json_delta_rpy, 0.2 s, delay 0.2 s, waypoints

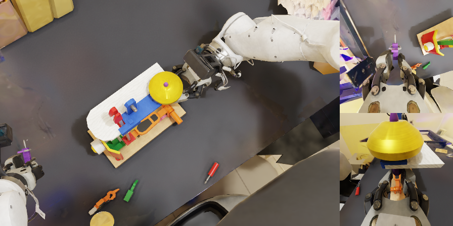R 438 -101 151, -6 99 -10, 100 6 -1, 22. L 476 247 177, 47 -17 -87, -34 -94 0, 12. Camera 208 46 1001, 22 -15 -96, -56 -83 0

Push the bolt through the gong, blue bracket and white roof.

{"right": {"position": {"x": -0.6, "y": 0.6, "z": 11.4}, "rotation": {"roll": 0.6, "pitch": -0.3, "yaw": 0.5}, "grip": 0.00}, "left": {"position": {"x": -0.5, "y": -0.4, "z": -0.6}, "rotation": {"roll": 0.0, "pitch": -0.1, "yaw": 0.2}, "grip": 0.00}}
